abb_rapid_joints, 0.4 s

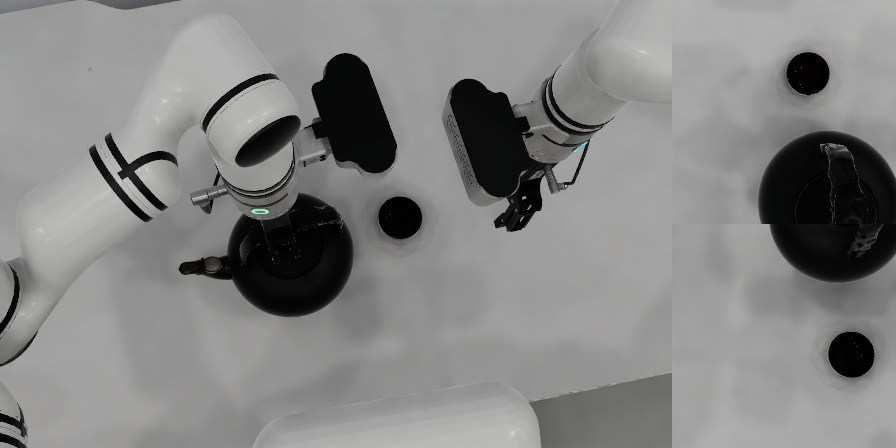R joints 56 72 -141 -82 -90 -68 130, 337 -172 150, -2 17 -99, 100 8 0, 61. L joints -72 -103 119 75 -64 -98 17, 327 53 182, 1 0 -100, -99 -14 -1, 19. Camera 97 37 1018, 26 -5 -96, -18 -98 0
T_ROB_R: MoveAbsJ [56.5,72.5,-140.7,-82.2,-89.7,-68.1,130.1], vmax, fine, tool0;
T_ROB_R: g_MoveTo 61.4;
T_ROB_L: MoveAbsJ [-72.4,-103.0,118.9,75.5,-64.0,-98.4,16.9], vmax, fine, tool0;
T_ROB_L: g_MoveTo 18.7;

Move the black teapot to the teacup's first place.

T_ROB_R: g_MoveTo 62.0;
T_ROB_L: MoveAbsJ [-61.0,-97.0,119.6,93.6,-64.6,-102.1,12.3], vmax, fine, tool0;
T_ROB_L: g_MoveTo 0.0;
